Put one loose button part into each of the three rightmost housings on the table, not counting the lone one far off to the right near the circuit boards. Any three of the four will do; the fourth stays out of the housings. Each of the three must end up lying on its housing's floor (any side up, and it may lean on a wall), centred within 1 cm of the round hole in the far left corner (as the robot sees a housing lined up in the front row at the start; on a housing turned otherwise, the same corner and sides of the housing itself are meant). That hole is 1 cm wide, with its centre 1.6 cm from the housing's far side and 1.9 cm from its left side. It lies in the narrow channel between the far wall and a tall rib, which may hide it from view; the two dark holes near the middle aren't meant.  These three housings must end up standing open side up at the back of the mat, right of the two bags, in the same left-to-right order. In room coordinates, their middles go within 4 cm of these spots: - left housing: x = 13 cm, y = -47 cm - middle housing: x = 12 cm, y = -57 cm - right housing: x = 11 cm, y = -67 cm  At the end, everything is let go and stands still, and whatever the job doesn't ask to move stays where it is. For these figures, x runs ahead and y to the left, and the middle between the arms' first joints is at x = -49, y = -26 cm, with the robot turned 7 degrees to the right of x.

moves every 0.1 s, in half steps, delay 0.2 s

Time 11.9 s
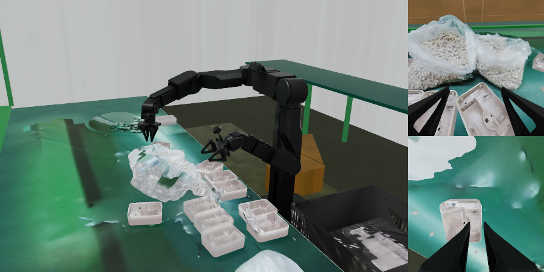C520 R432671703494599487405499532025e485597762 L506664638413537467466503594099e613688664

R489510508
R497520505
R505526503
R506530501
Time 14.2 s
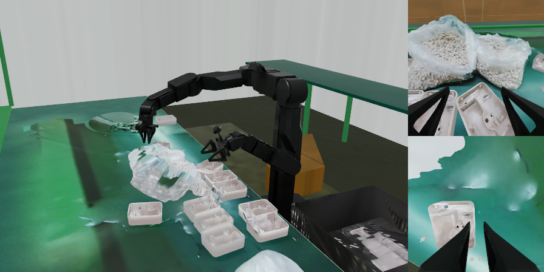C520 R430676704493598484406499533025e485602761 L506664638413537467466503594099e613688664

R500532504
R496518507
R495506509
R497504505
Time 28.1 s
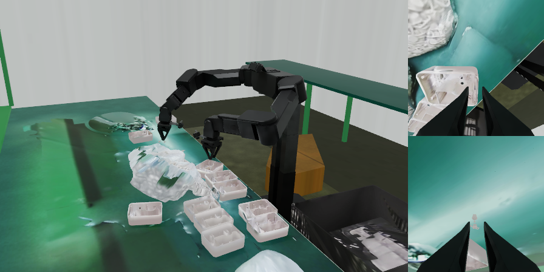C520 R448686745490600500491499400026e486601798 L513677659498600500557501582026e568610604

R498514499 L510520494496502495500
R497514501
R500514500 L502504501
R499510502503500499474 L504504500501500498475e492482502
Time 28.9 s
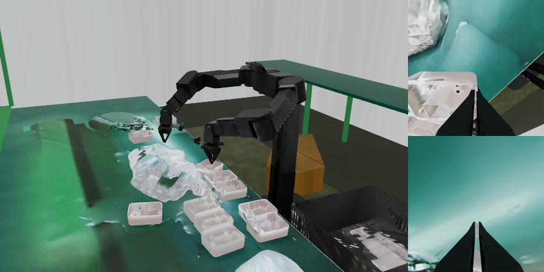C520 R448689746490600500491499400006e486604798 L514683659500600500557500582002e565607605

R500506500502500501495 L504504502
R501504498
R503504499
R503496499 L501494507
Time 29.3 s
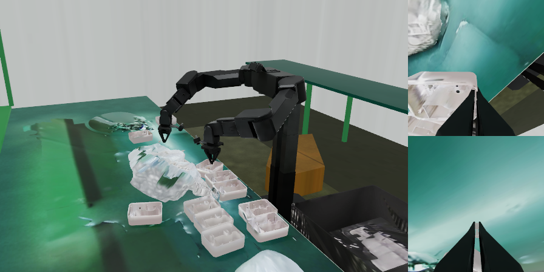C520 R448689745491600500491499400006e486604798 L514683659500600500557500582002e564607605

R501488498 L494484515
R501454498 L491468520
R499422497 L488454523e478456511
R494432494 L487448516e482446508
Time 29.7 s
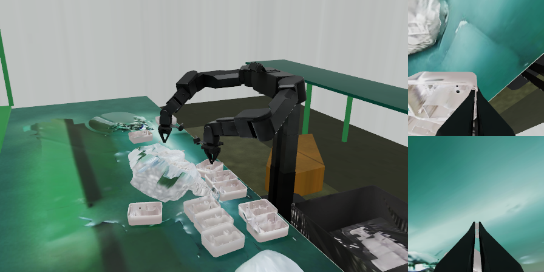C520 R448688746492600502489501401006e486602798 L515683660502600499557499583002e563605606

R496464500 L490456506495504504498
R506496510 L503476506
R509502509 L507484508
R508502507 L504482509e493466505
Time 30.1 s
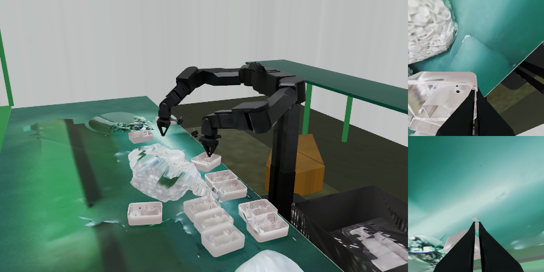C520 R446678744489599500491499400006e486597798 L512675662500600499556501583002e561598607

R508502507 L501478507e492458507
R505502507 L495472502
R503500504 L501480507
L503490506
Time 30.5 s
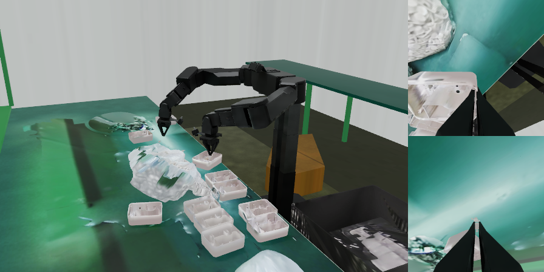C520 R447679745490599500491499400006e486597799 L512672662500600499556501583002e560595608

L502490505e498482504
L500490504e498482504
L500490504
L502494505
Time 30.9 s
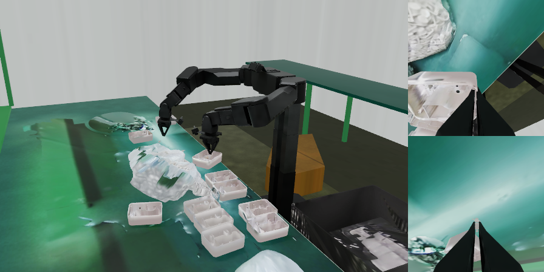C520 R447679745490599500491499400006e486597799 L513671662501600499556500583002e560593608

L502494505
L501496503
L499496502
hold
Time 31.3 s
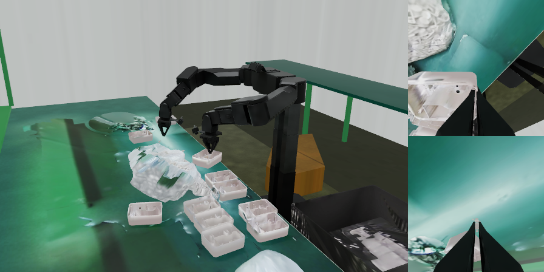C520 R447679745490599500491500400006e486597799 L513671663500600499557500582002e559592608

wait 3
R484496512500516500495 L490504518500486500498
R469494524500532500495 L479510534500470500498
R451490528498540504495 L477514551503470499498
R448492529499542502495 L477516551504468500498
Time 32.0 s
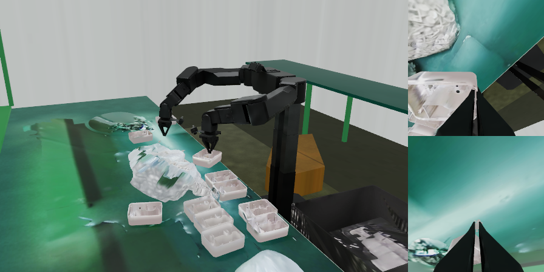C520 R446678748491600502482501402006e486598799 L510671665500600498546502589002e556593611

R451494528497542501495 L476518544503466499498e455520537
R451492524497542501495 L474516545503466499498e455518542
R454492523497542501494 L467514539499466502498
R453494524499542502494 L470516538502464501498
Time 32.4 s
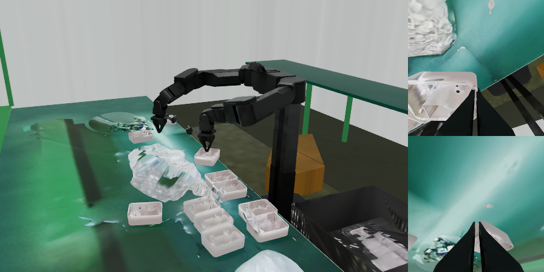C520 R438676755492600505455501411006e486600799 L507673675500600499524501597002e547597618

R455496524497542501494e494500474 L471518541503464499498
R455496524497542501494e494496469 L469516545503464499498
R446488537503542504494 L466516545502464501498
R446482532499544502494 L470516543503462499498
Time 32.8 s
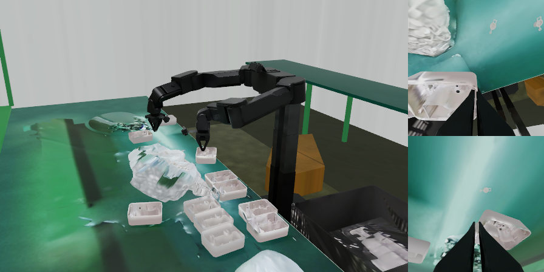C520 R431677760494600507433501426006e485602795 L502675683500600498498502600002e539602627

R451484528497544501494 L480528525503478499498
R452484526499544502494 L489540508504492500498
R469498515499528502494 L496536491501494498498
R484514509499512502494 L497526489501494498498
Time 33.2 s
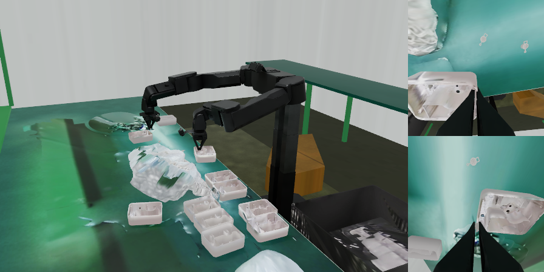C520 R423675766496600508415501447006e484602788 L498679690500600499485501599002e535608633

R494514506 L491516486
R499508506 L493514487
R501506503 L495516488
R501506503 L495516488
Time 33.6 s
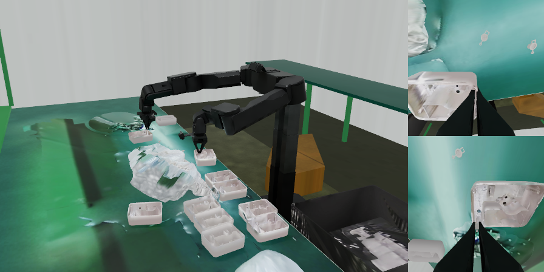C520 R421676767495600507413499451006e484601784 L499682690501600500484500599002e535611633

R499506502 L495512488500494500524
R499506502e499494493 L495508488498496499524
R500504500 L495508488500496500518
R498498504 L492506489
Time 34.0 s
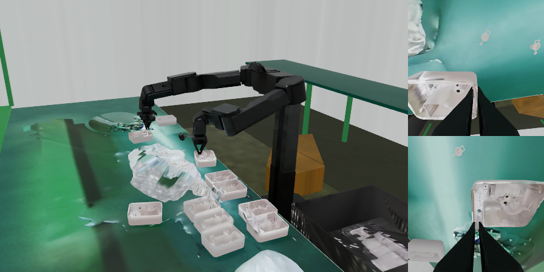C520 R421677767496600506412500452006e484601784 L499683690501600500484500599023e535612633

L493506487
L498506492
L498504495
hold
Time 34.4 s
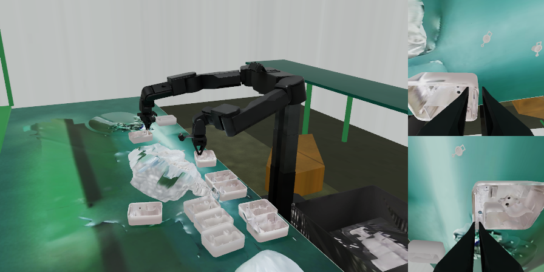C520 R421677767496600508412500452006e484601783 L498684689501600500483500599025e535613633

hold
L499488497
L499478497
L498470499
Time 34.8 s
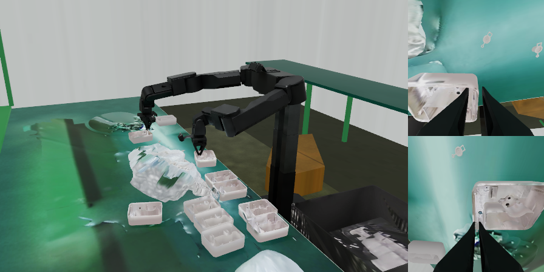C520 R421677767496600508412501452006e484601783 L498684689501600500483500598025e535613633

L498466499
L498466499
L504472502
L506476501
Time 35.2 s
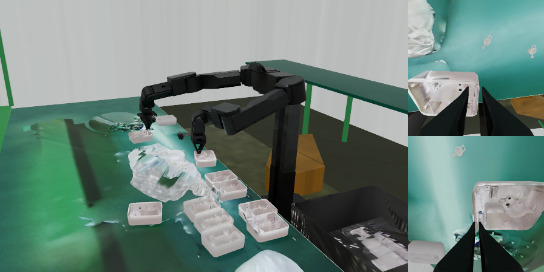C520 R421677767496600508412501452006e484601783 L497680689500600500482500598025e535610633

Re500486496 L504476500
Re500486496 L504476500
R494494515507500504494 L503478499
L505484498
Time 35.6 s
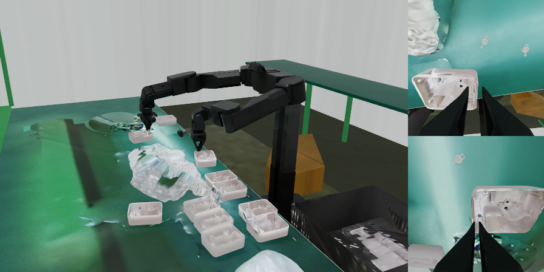C520 R421677767496600507412500452006e484600783 L497677689500600500482500598025e535608633

R504504493 L505490498
R503504499 L507492499
R502504501 L505492498
R502502505 L505492498
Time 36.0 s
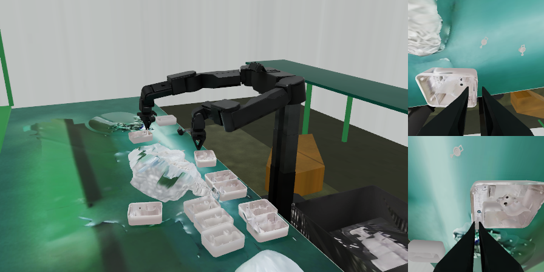C520 R421677766496600507412500452006e484600783 L497676689500600500482500598025e534607633

R501502503 L505492498
L502494496
L502498496
L503500499
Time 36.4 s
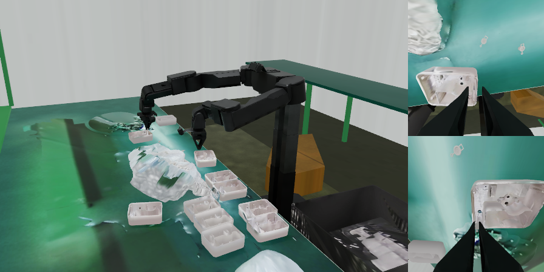C520 R421677767495600508412500452006e484600783 L498675689500600500482500598025e535607633

R502500496
hold
hold
hold
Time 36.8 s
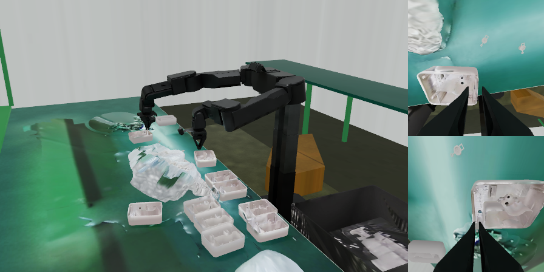C520 R421677767495600508412500452006e484600783 L498675689501600500482500598025e535607632

hold
R498504495500502500494
R497506489500504500494
R498504492
R498502492
hold
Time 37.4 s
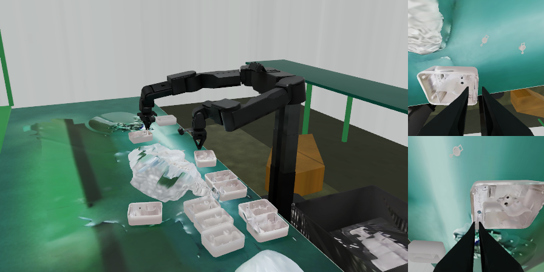C520 R420677766495600508412500453006e484600782 L498675689501600500482500598025e535607632

R497508501
R497514501
R500514500
R504518502
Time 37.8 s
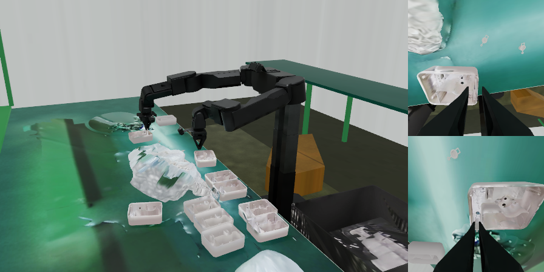C520 R420677765494600507412498453006e484600781 L498675689501600500482500598025e535607632

R503518504
R503516504e499502481
R501512503e500498479
R494502515509500500494
